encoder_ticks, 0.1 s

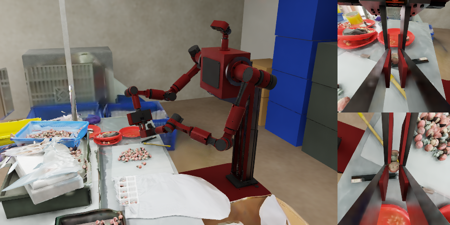R joints 147 -104 -85 -47 13 106 -97, 528 -62 71, -10 40 -91, 94 33 4, 16. L joints -110 -89 141 -89 -48 41 35, 521 -34 82, 24 -87 -43, -97 -26 -1, 10. Camera 989 1676 868, -32 -88 -34, -94 34 0
3720,865,1084,1515,2196,3253,943,16,797,1039,3657,1041,1503,2520,2447,10

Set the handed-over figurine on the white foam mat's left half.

3720,865,1083,1515,2196,3253,945,50,797,1039,3657,1041,1502,2520,2447,0
